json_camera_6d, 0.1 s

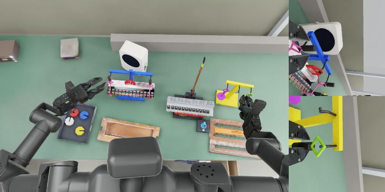R 563 12 1234, 19 -61 77, 98 21 -8, 17. L -220 -74 1170, 75 -50 44, 65 70 -31, 31. Camera 1278, 1 -38 -92
{"right": {"position": [0.563, 0.012, 1.234], "rotation": [0.110, -0.763, -0.637, 0.975, 0.206, -0.078], "gripper": 0.017}, "left": {"position": [-0.220, -0.074, 1.170], "rotation": [0.151, -0.510, -0.847, 0.646, 0.699, -0.306], "gripper": 0.031}}

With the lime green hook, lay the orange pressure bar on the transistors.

{"right": {"position": [0.562, 0.013, 1.222], "rotation": [0.110, -0.761, -0.640, 0.975, 0.207, -0.079], "gripper": 0.000}, "left": {"position": [-0.220, -0.074, 1.170], "rotation": [0.151, -0.511, -0.847, 0.646, 0.699, -0.306], "gripper": 0.032}}
